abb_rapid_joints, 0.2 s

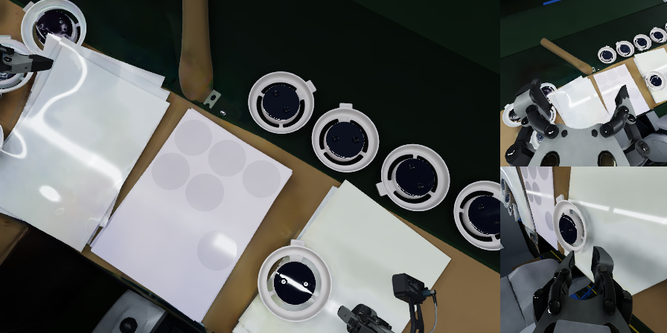R joints -105 -52 89 -110 -16 -3 68, 252 -187 86, 13 67 -73, 15 -74 -66, 31. L joints 101 -54 -144 -121 11 -32 -79, 359 443 398, 77 -32 -56, -38 -93 1, 121. Camera 233 14 954, 19 11 -98, 50 -86 0
T_ROB_R: MoveAbsJ [-105.3,-51.8,89.1,-110.3,-16.4,-2.8,67.6], vmax, fine, tool0;
T_ROB_R: g_MoveTo 31.0;
T_ROB_L: MoveAbsJ [101.2,-54.2,-143.9,-120.5,11.5,-31.5,-78.8], vmax, fine, tool0;
T_ROB_L: g_MoveTo 120.6;

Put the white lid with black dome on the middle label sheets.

T_ROB_R: MoveAbsJ [-102.2,-53.9,84.7,-106.5,-19.2,-3.3,65.6], vmax, fine, tool0;
T_ROB_R: g_MoveTo 29.6;
